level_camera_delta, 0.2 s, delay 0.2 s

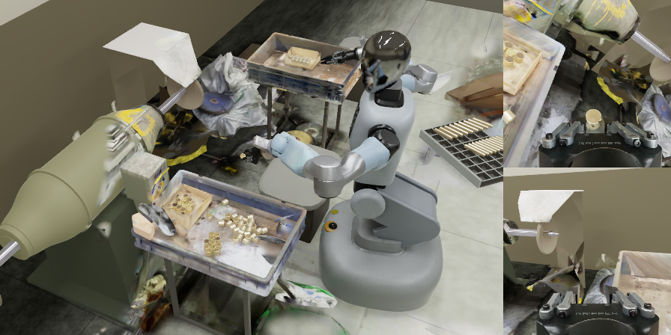R 382 1401 2554, -94 31 16, 17 2 99, 37. L -29 1427 1776, -53 64 56, 23 -53 82, 22. Camera 1629, 0 64 77, 100 0 0

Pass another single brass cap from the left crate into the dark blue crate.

R454477381507476529505 L555465582535528486489
